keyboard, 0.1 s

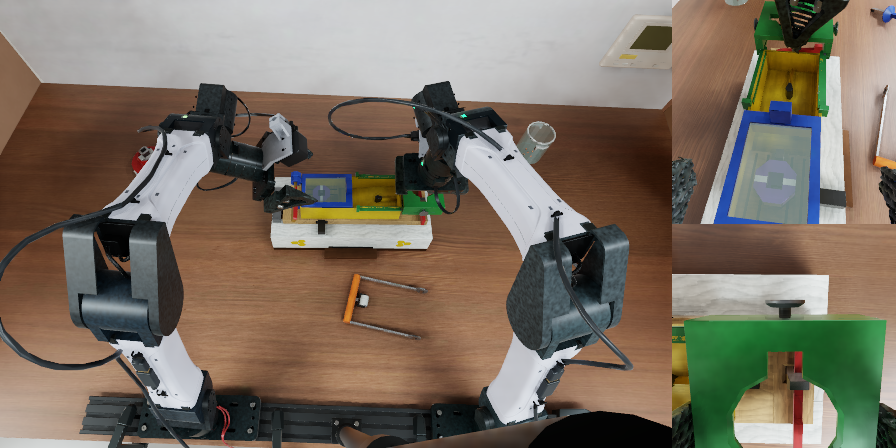R 178 690 429, -1 97 25, 100 1 0, 76. L -37 639 416, 86 50 8, 9 1 -100, 89. Camera 836, 2 89 45, 100 -2 0

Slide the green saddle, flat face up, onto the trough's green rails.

R> x41
